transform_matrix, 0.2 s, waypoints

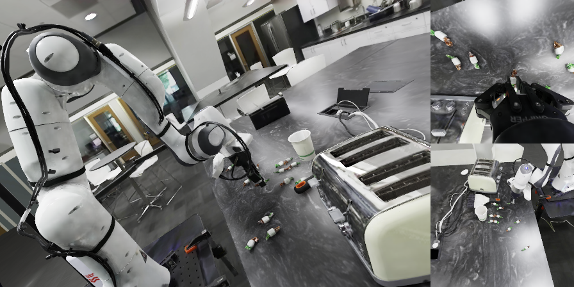R 478 125 67, 16 -8 -98, 33 94 -2, 22. Camera 309 -533 512, 13 94 -31, 84 -27 -47
matrix: -0.930 0.330 0.161 0.478 0.322 0.944 -0.076 0.125 -0.177 -0.019 -0.984 0.067; gripper: 0.022

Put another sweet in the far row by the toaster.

matrix: -0.947 0.274 0.170 0.468 0.269 0.962 -0.049 0.090 -0.177 -0.001 -0.984 0.076; gripper: 0.000
